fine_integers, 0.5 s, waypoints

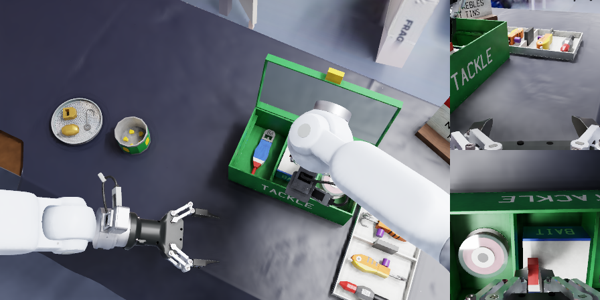R 572 -44 69, 26 -1 -97, 2 100 -1, 12. L 355 80 49, 34 -84 -42, -93 -37 -1, 89. Camera 170 -13 1026, 35 15 -92, 38 -92 0
57194,-4365,6896,294,28814,-178,1172,35512,8046,4938,18510,-12604,11876,8894

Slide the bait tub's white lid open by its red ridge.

56492,-4091,15147,-14,28810,-52,0,35518,8043,4949,18514,-12600,11873,8980
